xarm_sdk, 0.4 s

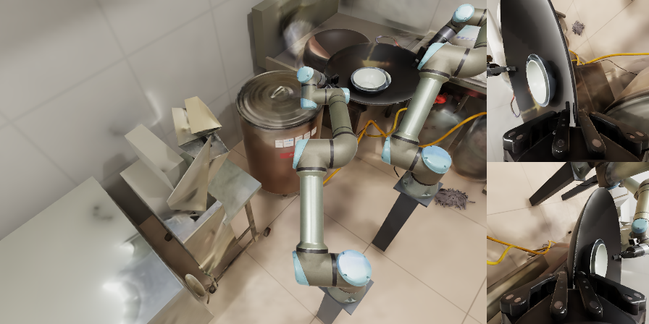R 356 -856 927, 28 67 -69, 31 61 73, 10. L 601 -470 912, -13 -75 -65, 34 58 -74, 9. Camera -48 706 1952, 51 -36 -78, -70 -70 -13
right.set_servo_cartesian([355.6, -856.0, 926.6, 133.4, -2.0, 155.0])
right.set_gripper_position(100)
left.set_servo_cartesian([601.4, -470.4, 911.6, -131.4, 10.3, 161.2])
left.set_gripper_position(86)

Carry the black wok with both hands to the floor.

right.set_servo_cartesian([368.5, -790.7, 940.1, 133.1, -2.3, 157.1])
right.set_gripper_position(3)
left.set_servo_cartesian([597.5, -394.7, 934.7, -131.5, 10.2, 163.9])
left.set_gripper_position(4)
